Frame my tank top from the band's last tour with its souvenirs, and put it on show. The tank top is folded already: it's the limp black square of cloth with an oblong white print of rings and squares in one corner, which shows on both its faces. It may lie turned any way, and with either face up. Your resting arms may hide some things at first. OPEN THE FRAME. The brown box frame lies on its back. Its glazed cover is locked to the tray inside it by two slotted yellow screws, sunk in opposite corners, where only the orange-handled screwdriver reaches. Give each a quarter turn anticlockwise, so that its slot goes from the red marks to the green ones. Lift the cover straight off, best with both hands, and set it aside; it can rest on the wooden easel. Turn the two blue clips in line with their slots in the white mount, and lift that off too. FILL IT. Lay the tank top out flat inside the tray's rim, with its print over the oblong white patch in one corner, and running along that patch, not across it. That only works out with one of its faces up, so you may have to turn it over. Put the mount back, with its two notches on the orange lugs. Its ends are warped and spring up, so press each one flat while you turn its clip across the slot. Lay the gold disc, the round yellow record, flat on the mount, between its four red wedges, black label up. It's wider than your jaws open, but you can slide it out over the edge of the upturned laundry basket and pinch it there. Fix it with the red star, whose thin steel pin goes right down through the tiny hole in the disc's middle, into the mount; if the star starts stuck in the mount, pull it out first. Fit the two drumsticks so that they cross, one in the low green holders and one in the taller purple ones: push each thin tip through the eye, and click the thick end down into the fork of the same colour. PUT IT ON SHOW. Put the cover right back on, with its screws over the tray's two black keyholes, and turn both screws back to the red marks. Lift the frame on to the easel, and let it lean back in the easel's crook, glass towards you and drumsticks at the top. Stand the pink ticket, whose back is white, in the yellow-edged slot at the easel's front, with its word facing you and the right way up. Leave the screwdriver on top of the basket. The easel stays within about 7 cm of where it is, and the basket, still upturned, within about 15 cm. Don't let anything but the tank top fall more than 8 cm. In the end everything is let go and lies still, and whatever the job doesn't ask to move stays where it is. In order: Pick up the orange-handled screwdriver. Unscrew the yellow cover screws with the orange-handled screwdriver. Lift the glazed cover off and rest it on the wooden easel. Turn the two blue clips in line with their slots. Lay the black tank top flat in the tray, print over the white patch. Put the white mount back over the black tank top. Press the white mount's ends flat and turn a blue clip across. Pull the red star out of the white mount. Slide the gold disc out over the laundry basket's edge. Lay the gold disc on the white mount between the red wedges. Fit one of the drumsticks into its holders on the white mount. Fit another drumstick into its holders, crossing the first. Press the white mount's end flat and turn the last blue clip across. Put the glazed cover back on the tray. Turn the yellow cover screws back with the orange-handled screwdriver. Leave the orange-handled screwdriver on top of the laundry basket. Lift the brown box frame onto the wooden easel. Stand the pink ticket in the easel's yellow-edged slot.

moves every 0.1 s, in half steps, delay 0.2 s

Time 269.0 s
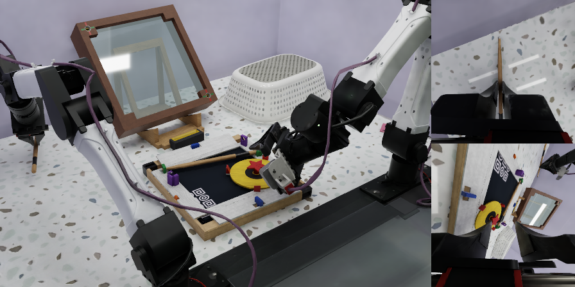C530 R521639470423558526445419520059 L386652518482573566597501526009

L502476498
L498474502
L498474502
L498474502504500504491
L498476504504500504491
